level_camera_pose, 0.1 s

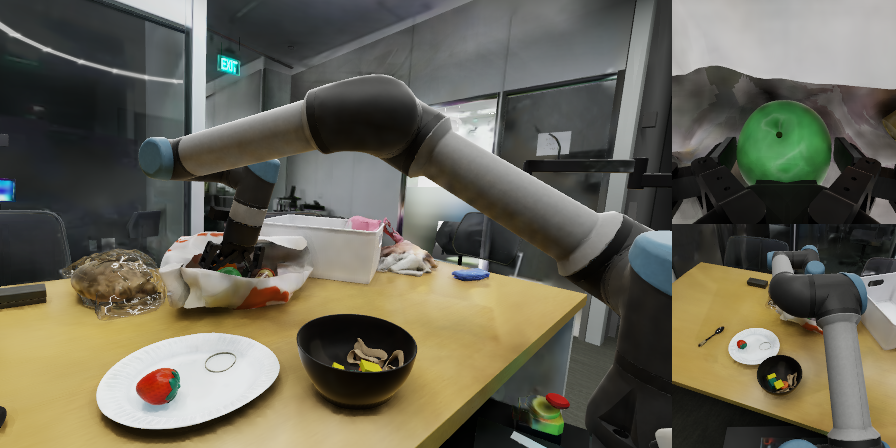R -237 233 730, -28 96 7, 64 13 76, 85. Camera 281, 1 11 99, 100 -6 0
R441558432472596507564513576085

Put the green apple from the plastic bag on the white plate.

R440560432472596507564513576045
